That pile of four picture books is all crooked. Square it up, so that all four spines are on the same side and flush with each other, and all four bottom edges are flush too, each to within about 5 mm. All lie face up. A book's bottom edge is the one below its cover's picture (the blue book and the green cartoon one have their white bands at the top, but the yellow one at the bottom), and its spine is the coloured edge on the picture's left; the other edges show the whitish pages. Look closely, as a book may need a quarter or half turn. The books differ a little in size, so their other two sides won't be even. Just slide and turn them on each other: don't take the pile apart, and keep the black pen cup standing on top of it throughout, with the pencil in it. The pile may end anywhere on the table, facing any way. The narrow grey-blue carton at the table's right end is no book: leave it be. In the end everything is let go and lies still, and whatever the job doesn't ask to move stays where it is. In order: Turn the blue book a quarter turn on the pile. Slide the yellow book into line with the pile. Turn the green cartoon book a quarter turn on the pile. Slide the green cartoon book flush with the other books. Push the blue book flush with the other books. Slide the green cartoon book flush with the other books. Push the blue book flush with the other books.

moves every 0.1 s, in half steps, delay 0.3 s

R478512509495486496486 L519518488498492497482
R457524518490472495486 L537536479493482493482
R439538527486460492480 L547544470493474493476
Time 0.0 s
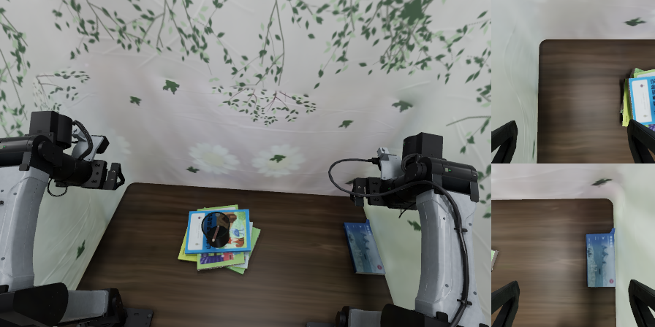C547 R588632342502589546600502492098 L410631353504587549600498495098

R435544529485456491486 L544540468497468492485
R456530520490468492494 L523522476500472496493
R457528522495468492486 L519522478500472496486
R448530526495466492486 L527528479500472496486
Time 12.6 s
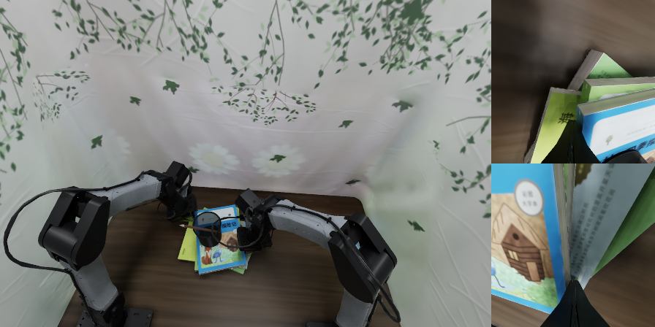C547 R506695331473596493595528516000 L462696361536593506591464519000

L504496502
hold
hold
hold
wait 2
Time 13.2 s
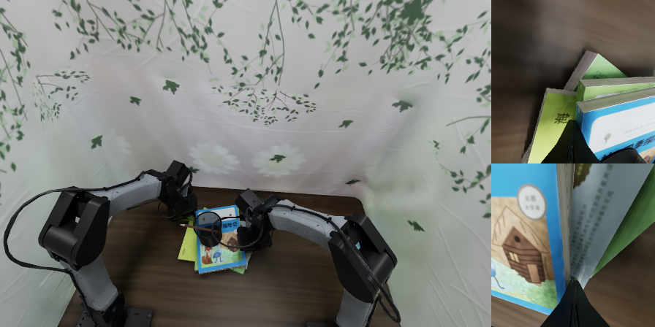C547 R506695331473596494595528516000 L462695361537593506591463519000

R497500499
R494500499
R492500498
R490500499
R488500500
R487500499
R486498500
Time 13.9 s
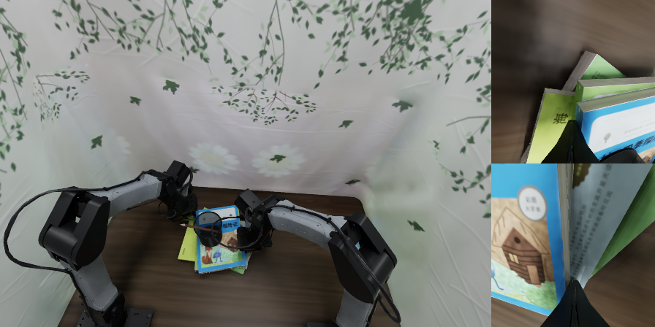C547 R506695331474596494595527516000 L463695361537593506591463519000

R487498499
R487498499
R488498500
R488498500
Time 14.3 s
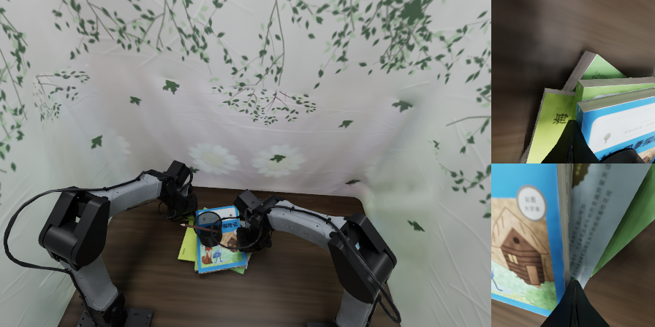C547 R506695331475597495595526515000 L463695361537593506591463519000

R487498501
R488498500
R488498500
R489498502
R492500503
R494502502
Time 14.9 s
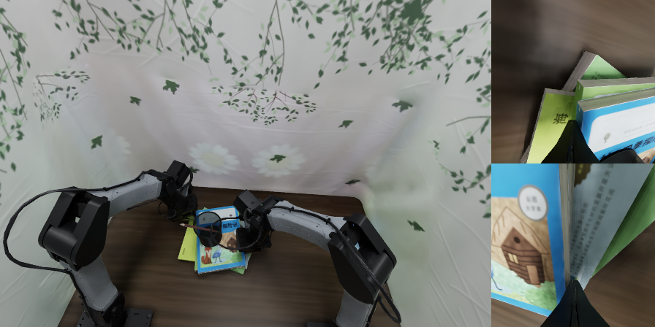C547 R505695331475597495595526515000 L462695362536593507591463519000

R497504499
R497504499
hold
hold
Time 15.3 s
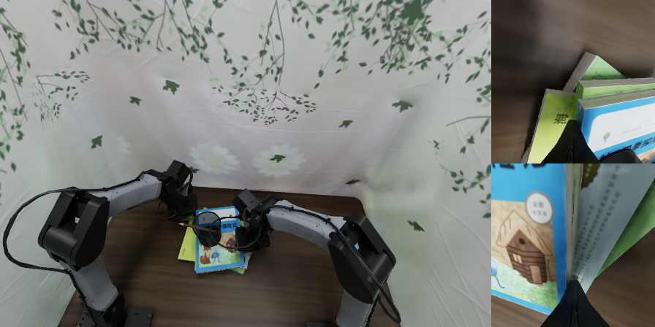C547 R504695331474596495595527516000 L462695362536593507591463519000

hold
hold
R519498504498504497500 L485492495498498501500
R537494510497510495500 L470484490499494503500
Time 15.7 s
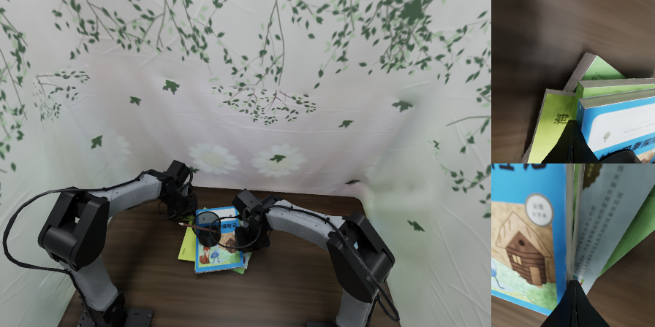C547 R504695331473596494595527515000 L462695362536593507591463519000

R536492515498502494500 L474454488499498503500
R533488522503494493500 L477434486500502504500
R523486526507486496500 L486434497503504505500
R519490523507482496500 L493424504509510504500
R519496523506478494500 L492422498509514506500
R518498522506480494500 L493430497510516508500
